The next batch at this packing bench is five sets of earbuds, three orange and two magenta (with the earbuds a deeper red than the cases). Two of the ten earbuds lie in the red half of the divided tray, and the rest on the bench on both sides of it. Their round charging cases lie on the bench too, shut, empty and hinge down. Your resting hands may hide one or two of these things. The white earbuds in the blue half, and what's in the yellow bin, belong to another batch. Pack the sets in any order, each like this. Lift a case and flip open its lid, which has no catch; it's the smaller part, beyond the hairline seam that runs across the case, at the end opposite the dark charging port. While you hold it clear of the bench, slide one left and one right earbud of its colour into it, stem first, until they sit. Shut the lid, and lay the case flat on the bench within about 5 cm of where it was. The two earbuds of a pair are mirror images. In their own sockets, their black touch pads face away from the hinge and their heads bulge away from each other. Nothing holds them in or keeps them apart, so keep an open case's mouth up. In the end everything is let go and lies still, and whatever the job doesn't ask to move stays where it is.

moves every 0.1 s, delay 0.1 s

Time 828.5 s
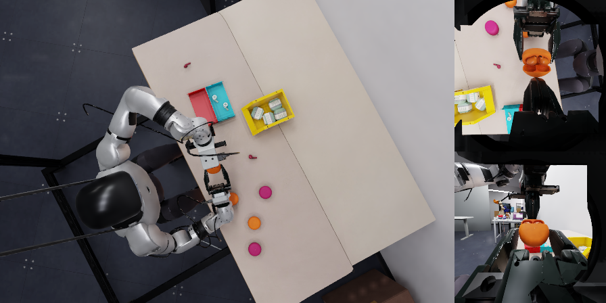C585 R489732258475475594597497525049e461744192 L487730264514591460404502472000e442683300

L502494485504503501500
R498499501 L501495484504503501500
R498497502 L500497486504503502500
R498496502 L499500490505501503500
R499496501 L501498493505500502500
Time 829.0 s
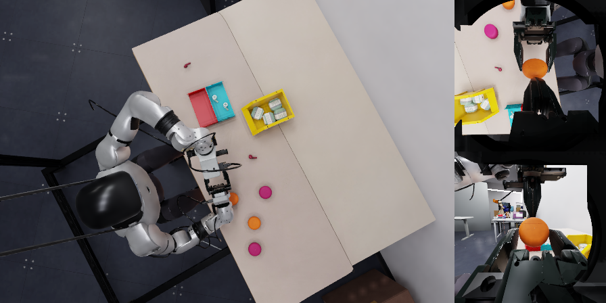C585 R489733258476476594597499525049e460744192 L488728259512594467403503474000e445680295

R499496501 L501498492505500502500
R499496501 L501497493505500502500
R499496501 L500496493505500503500
R499497501 L500494496507499503500
L501491498508499502500
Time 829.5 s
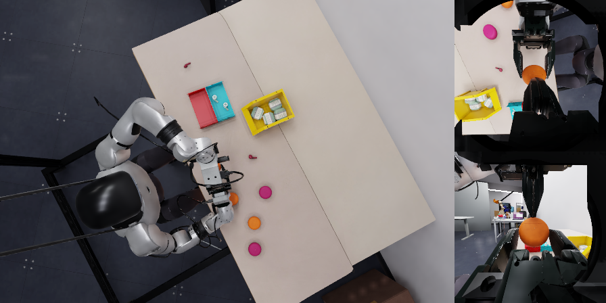C585 R488732258475475594597498525049e461744192 L489726255509596474403503475000e448677290

L501490501507499501500
L502490504505498501500
L502494504503498500500
L502497504
L501500503
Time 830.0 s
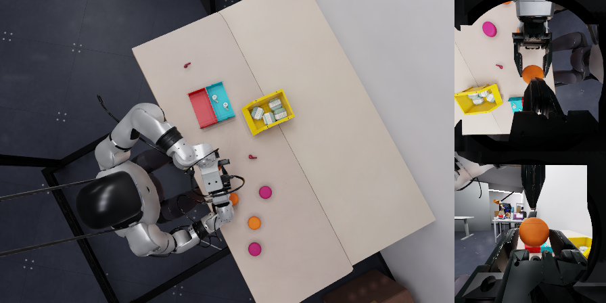C585 R488732258475475593597497525049e461744192 L489722255507598480403502475000e449674286

L501500503
L501499503
L501499502
L502499502
L502499502
L502499502
L502500502
L502500502
L501499502
L501499502
L501500502
L501500502
L501500502
L501500502
L501500502
L501500502
L501500502
L501499502
hold
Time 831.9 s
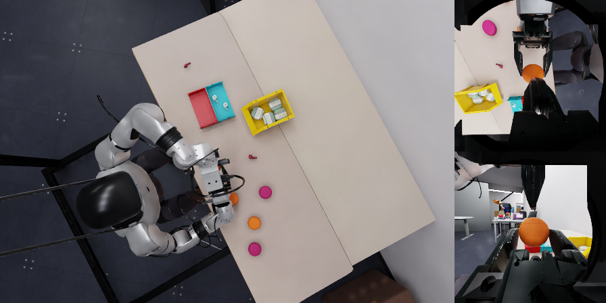C585 R488732258475475594597498525049e460744192 L489722255507598481403502474000e449674286

hold
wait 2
R501503497499503501490
R502507495498505502490
R506512489496511504490
R511514484495516505490
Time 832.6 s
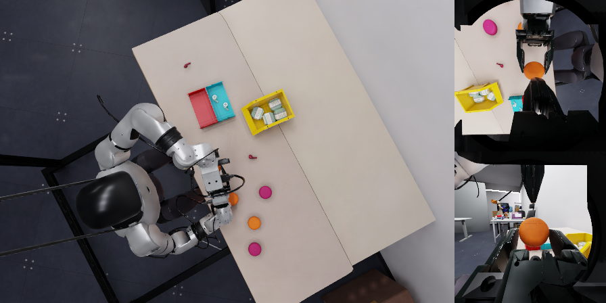C585 R489735257480476595598502521049e458744190 L489722255508598481403503474000e449674286

R517512479494519506490
R521507477494520506490
R525504475493520507490
R527502474493520508490
R528501473493520508490
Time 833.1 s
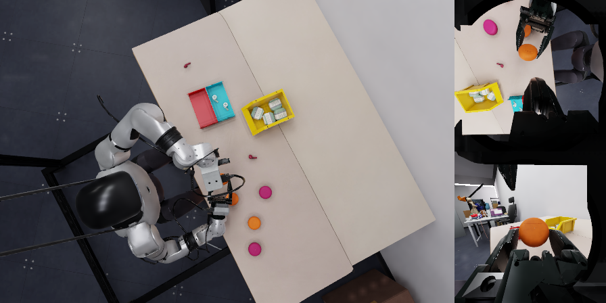C585 R497741247510487599599513492049e451744183 L489722255508598481403503474000e449674286

R528502473494521508490
R528502472494521508490
R528502472493521508490
R527502472492521508490
R527502472493521508490
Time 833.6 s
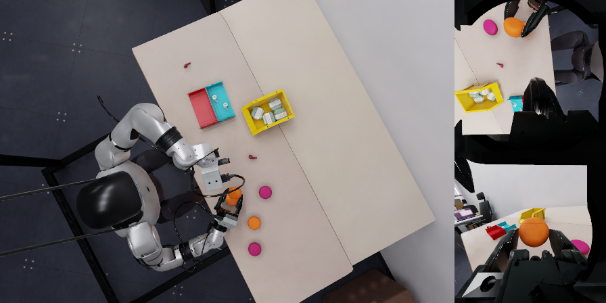C585 R509743235541502591589523459049e447741178 L489722255508598481403503474000e449674286

R527503471493521508490
R527503470493521508490
R526504470492521508490
R526504469492521508490
R526504469492521509490
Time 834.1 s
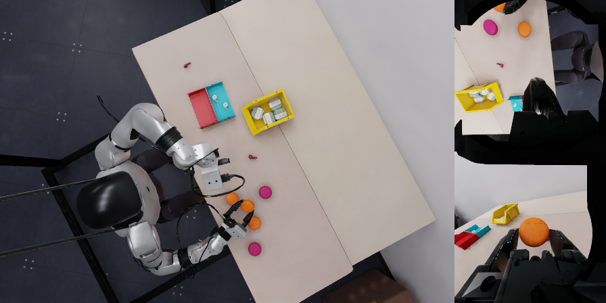C585 R520746224566518573568527431049e448739175 L489722255508598481403503474000e449674286

R527503469492521508490
R526503469492521508490
R526504469492521508490
R526505467492521509490
R525506466492522510490
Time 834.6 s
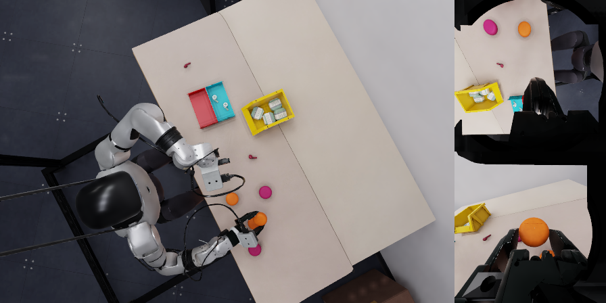C585 R532748212581534547540524412049e453738176 L489722255508598481403503474000e449674286

R525507465491522510490
R524507466491522510490
R523509466491522509490
R522511468491522509490
R518517474491521509490
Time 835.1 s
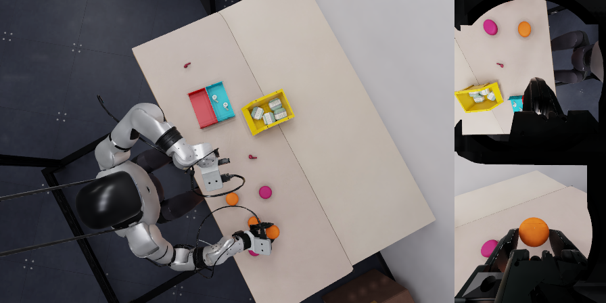C585 R543750200585550515507517402049e463737180 L489722255508598481403503474000e449674286

R514524481491520510490
R510528486492519509490
R509525489492517507490
R506516491494511503490
R505511493495508502490
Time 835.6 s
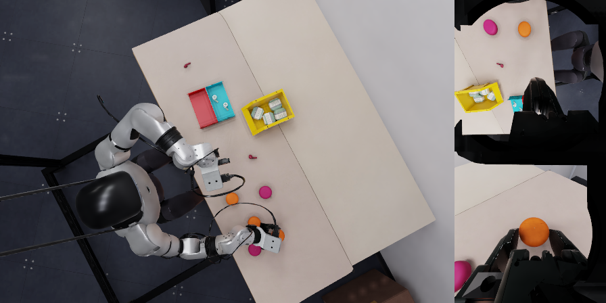C585 R548761195578561488480507402049e470737189 L489722255508598481403503474000e449674286

R504509495496507501490
R504508497496506501490
R504506496496504500490
R504504497497503500490
R504503498497503500490
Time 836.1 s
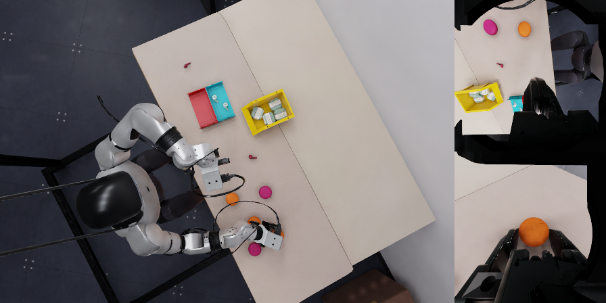C585 R549767194574563479471502404049e471737192 L489722255508598481403503474000e449674286

R504500499498502499490
R503500499
R503501499
R503500500
R503499499
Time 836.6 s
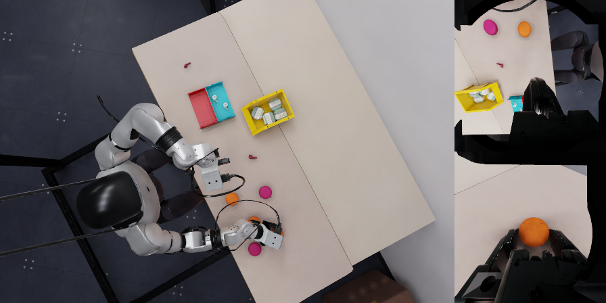C585 R549769193574563476469501405049e472738194 L489722255508598481403503474000e449674286

R502498500499500500520
R502498501499500500520
R501498501499499500516
R502497500
R502496500
